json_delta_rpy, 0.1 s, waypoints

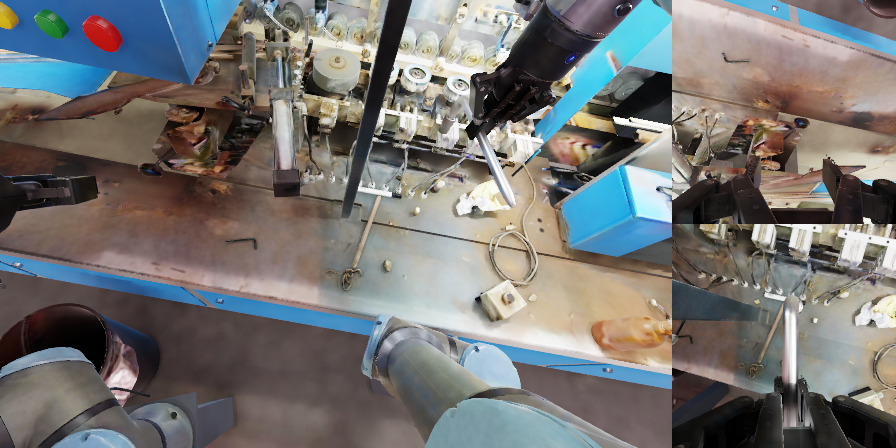R 364 -329 428, -1 13 -99, -11 -99 -12, 15. L 344 270 409, 62 -5 -78, 8 100 0, 59. Camera 70 1 768, 42 -18 -89, -19 -98 10

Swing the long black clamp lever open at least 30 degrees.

{"right": {"position": {"x": -62.6, "y": 52.6, "z": -13.3}, "rotation": {"roll": -0.1, "pitch": 0.0, "yaw": -32.7}, "grip": 0.00}, "left": {"position": {"x": 5.8, "y": 115.6, "z": 8.5}, "rotation": {"roll": 1.0, "pitch": 8.3, "yaw": 4.2}}}
